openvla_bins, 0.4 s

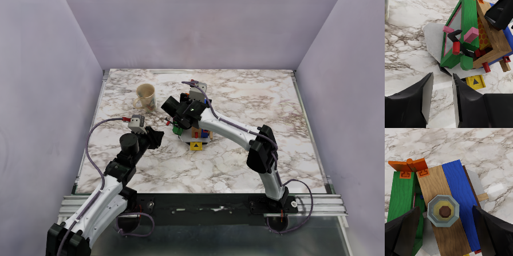R 24 -81 927, 28 -48 83, 95 25 -18, 76. L -143 19 897, 37 -66 66, 87 1 -48, 27. Camera 951, 1 -50 -87

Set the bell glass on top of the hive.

127 128 126 138 105 85 237 128 128 128 128 128 128 85
